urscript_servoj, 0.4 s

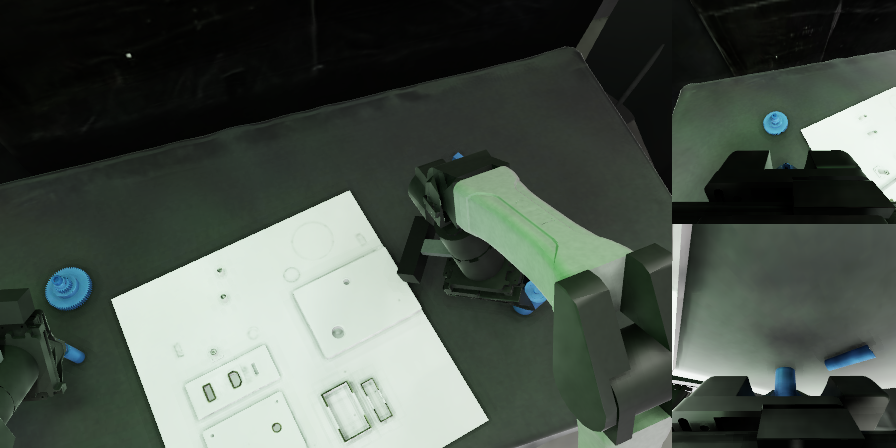R joints 3 124 90 -77 23 -45, 303 -329 42, -31 -40 -86, 79 -62 0, 30. L joints 11 96 59 -8 18 18, 419 285 73, 72 -19 -67, -26 -97 0, 10. Camera 166 9 772, 40 -15 -90, -32 -95 1
servoj([0.0482, 2.1664, 1.5770, -1.3436, 0.3951, -0.7831]) # right
rq_move(151) # right
servoj([0.1838, 1.6677, 1.0328, -0.1479, 0.3225, 0.3104]) # left
rq_move(220) # left

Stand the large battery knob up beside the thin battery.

servoj([0.0481, 2.1673, 1.5732, -1.3358, 0.3879, -0.7765]) # right
rq_move(56) # right
servoj([0.1852, 1.6714, 1.0415, -0.1606, 0.3260, 0.3087]) # left
rq_move(131) # left
